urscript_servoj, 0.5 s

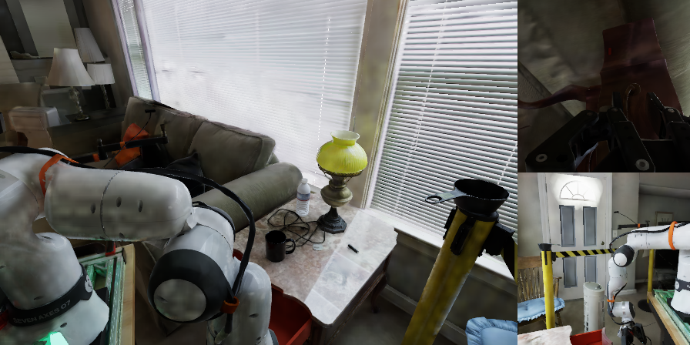R joints -25 93 -10 -96 75 93 -85, 289 29 -67, 16 97 -18, 31 12 94, 26. Camera 241 -480 765, 35 82 -45, 92 -40 -1
servoj([-0.4450, 1.6256, -0.1725, -1.6737, 1.3034, 1.6238, -1.4885])
rq_move(178)

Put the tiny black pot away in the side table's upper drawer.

servoj([-0.3118, 0.9533, -0.2081, -2.3478, 1.4061, 1.9201, -1.6056])
rq_move(175)
